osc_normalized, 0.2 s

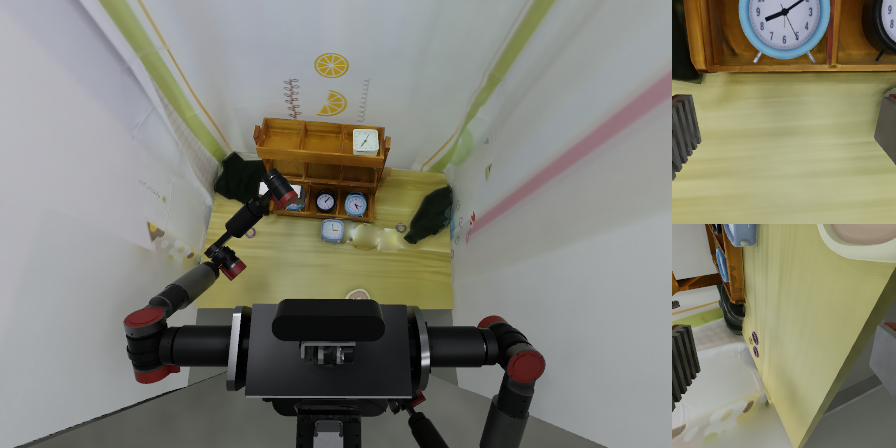R 69 -61 106, 81 40 -43, -43 -8 -90, 69. L 474 160 184, 16 -2 -99, -9 -100 0, 70. Camera 28 -3 1267, 32 -1 -95, 0 -100 1

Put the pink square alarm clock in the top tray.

[-0.053, 0.054, -0.093, 0.095, -0.122, 0.006, -0.99, 0.000, 0.000, 0.000, 0.000, 0.000, 0.000, -1.00]
